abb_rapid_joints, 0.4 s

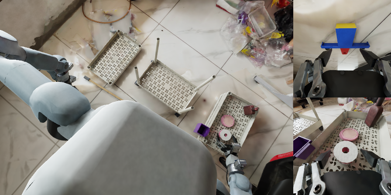R joints -100 33 19 77 43 22 -21, 298 -432 108, 72 35 -60, 43 -90 0, 94. L joints 19 -5 90 -82 -108 40 0, -14 542 87, -43 -12 -89, 26 -97 0, 86. Camera 91 18 1181, 14 8 -99, 52 -85 0
T_ROB_R: MoveAbsJ [-100.3,32.5,18.7,77.1,43.4,22.1,-20.6], vmax, fine, tool0;
T_ROB_R: g_MoveTo 93.8;
T_ROB_L: MoveAbsJ [18.6,-5.3,90.4,-81.9,-108.4,40.0,0.0], vmax, fine, tool0;
T_ROB_L: g_MoveTo 86.4;

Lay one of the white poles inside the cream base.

T_ROB_R: MoveAbsJ [-112.7,25.7,25.8,85.8,48.0,22.9,-17.4], vmax, fine, tool0;
T_ROB_R: g_MoveTo 54.2;
T_ROB_L: MoveAbsJ [17.7,-2.9,89.6,-92.8,-110.1,31.8,-12.0], vmax, fine, tool0;
T_ROB_L: g_MoveTo 46.0;
